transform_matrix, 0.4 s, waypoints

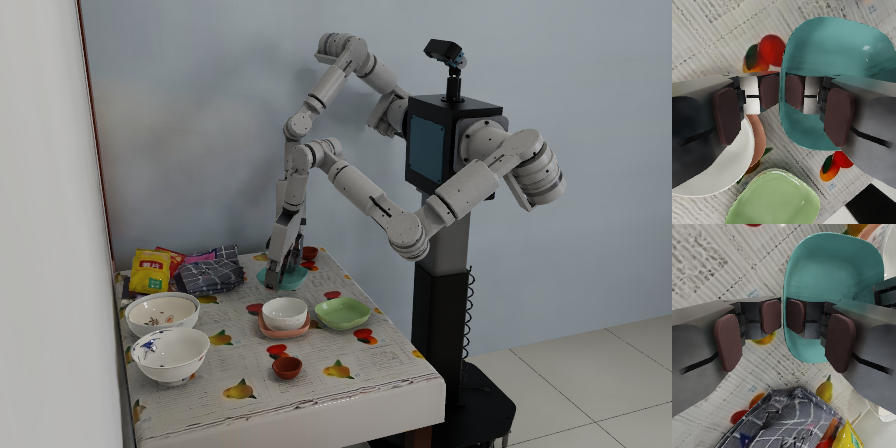R 510 -54 71, 15 36 -92, 62 69 37, 15. L 590 45 72, 13 -30 -95, -60 -79 17, 16. Camera 993 1673 881, -32 -88 -34, -94 35 0
right matrix: -0.766 0.625 0.151 0.510 0.632 0.689 0.355 -0.054 0.118 0.367 -0.923 0.071; gripper: 0.015
left matrix: 0.793 -0.596 0.126 0.590 -0.543 -0.785 -0.298 0.045 0.277 0.168 -0.946 0.072; gripper: 0.016

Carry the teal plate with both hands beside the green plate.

right matrix: -0.753 0.642 0.144 0.441 0.646 0.683 0.341 -0.059 0.121 0.350 -0.929 0.047
left matrix: 0.777 -0.618 0.124 0.523 -0.565 -0.770 -0.297 0.037 0.278 0.161 -0.947 0.048; gripper: 0.015
